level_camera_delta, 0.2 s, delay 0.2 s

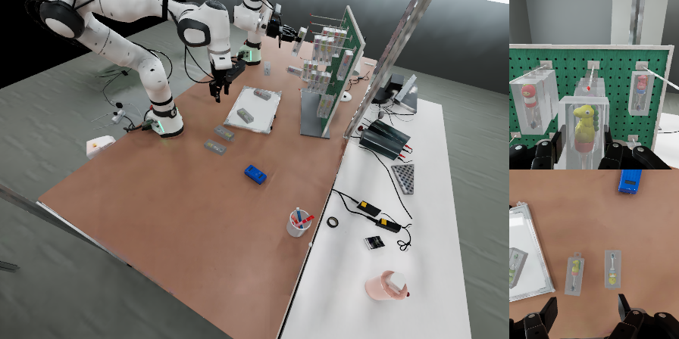R -120 560 840, 0 100 0, -45 0 -89, 72. L 253 410 1168, 97 19 -14, -15 0 -99, 46. Camera 876, 4 80 60, 100 -6 0

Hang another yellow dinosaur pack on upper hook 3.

R500501500500500500499 L500500498500500502460
